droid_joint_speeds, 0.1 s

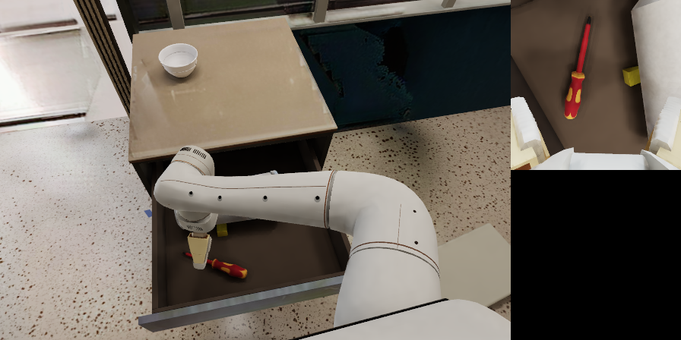R joints 27 15 29 92 -8 76 -11, 488 102 -83, 0 -1 -100, 94 -33 0, 149. Camera 152 48 669, 56 -13 -82, -23 -97 0

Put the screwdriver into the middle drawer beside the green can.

[0.00, 0.00, 0.00, 0.00, 0.00, 0.00, 0.00, 0.13]
